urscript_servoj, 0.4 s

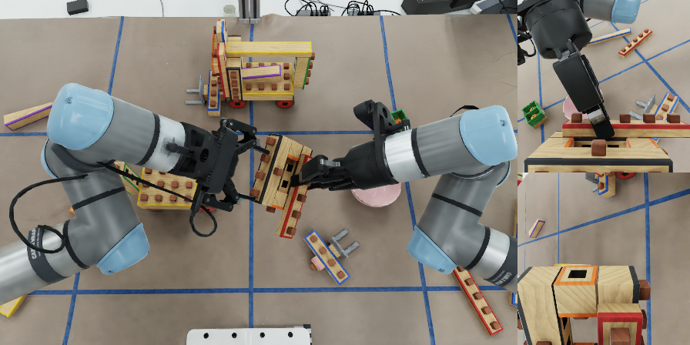R joints 36 -72 102 -28 124 91, 387 -107 207, 2 73 -69, -1 -69 -73, 32. L joints -33 -125 -99 -137 -122 26, 389 -26 246, -1 -71 -70, -90 31 -31, 83. Camera 186 -21 805, 35 -1 -94, -2 -100 0
servoj([0.6364, -1.2615, 1.7822, -0.4933, 2.1608, 1.5954]) # right
rq_move(162) # right
servoj([-0.5798, -2.1827, -1.7310, -2.3910, -2.1309, 0.4555]) # left
rq_move(15) # left

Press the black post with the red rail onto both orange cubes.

servoj([0.6389, -1.2594, 1.7769, -0.5206, 2.1658, 1.6145]) # right
rq_move(255) # right
servoj([-0.6175, -2.0341, -1.9243, -2.3454, -2.0884, 0.3265]) # left
